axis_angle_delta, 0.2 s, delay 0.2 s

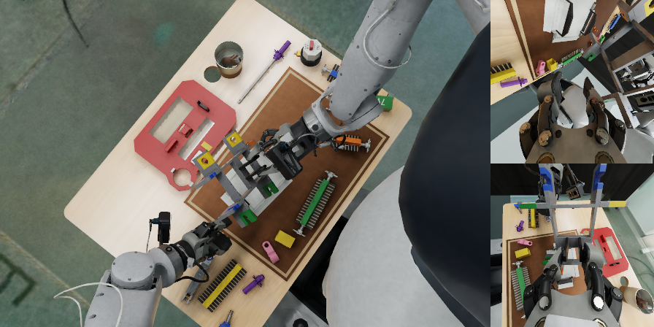R 297 -33 216, 34 82 -46, 94 -27 21, 35. L 271 119 155, -28 -73 -62, 32 -68 66, 36. Camera 224 105 1109, 10 -14 -98, -80 -60 0

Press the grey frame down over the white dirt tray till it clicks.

right position: -0.4 0.1 -1.6; rotation: -0.91 0.41 0.07 17.7; gripper: 0.0
left position: -1.0 2.8 -1.6; rotation: -0.06 -0.75 -0.66 17.6; gripper: 3.6
